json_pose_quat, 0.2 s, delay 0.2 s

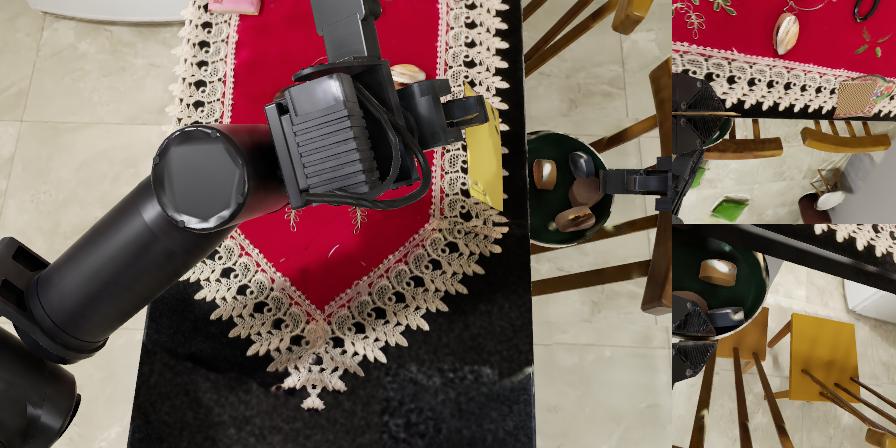R 469 -276 -40, 38 32 -87, 13 -95 -29, 6. L 487 -99 89, 45 -52 -72, -2 -81 58, 1. Camera 148 5 720, 33 5 -94, 2 -100 -4
{"right": {"position": [0.469, -0.276, -0.040], "rotation": [0.159, -0.965, -0.036, -0.204], "gripper": 0.006}, "left": {"position": [0.487, -0.099, 0.089], "rotation": [0.298, 0.926, 0.062, 0.224], "gripper": 0.001}}

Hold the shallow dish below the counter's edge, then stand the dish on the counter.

{"right": {"gripper": 0.000}, "left": {"position": [0.535, 0.015, 0.093], "rotation": [0.296, 0.926, 0.060, 0.228], "gripper": 0.000}}
